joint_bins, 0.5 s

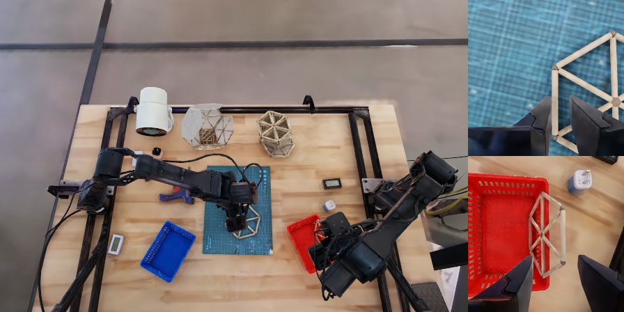R joints 46 97 79 -88 13 112, -142 -268 151, 35 -3 -94, 38 -91 17, 34. L joints -3 121 82 -32 -6 -15, -9 2 27, 8 -33 -94, -97 -22 0, 13. Camera -305 15 1054, 42 0 -91, -1 -100 0

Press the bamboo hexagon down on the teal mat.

128 128 128 128 128 128 113 125 120 119 139 124 127 43
